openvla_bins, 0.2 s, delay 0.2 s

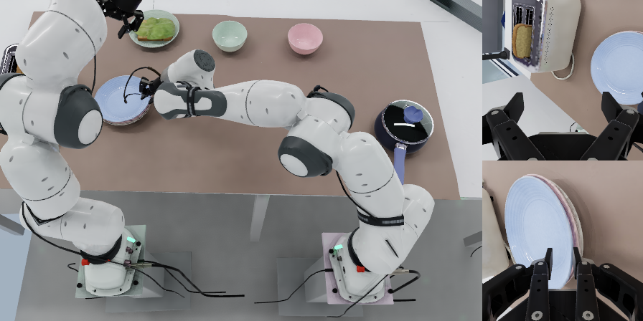R -321 -212 1266, -65 18 74, 73 43 54, 28. L -391 -367 1054, -65 49 58, 70 8 71, 87. Camera 1130, 1 -43 -90

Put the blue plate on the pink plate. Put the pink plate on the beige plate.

128 128 128 128 128 128 80 128 128 128 128 128 128 255
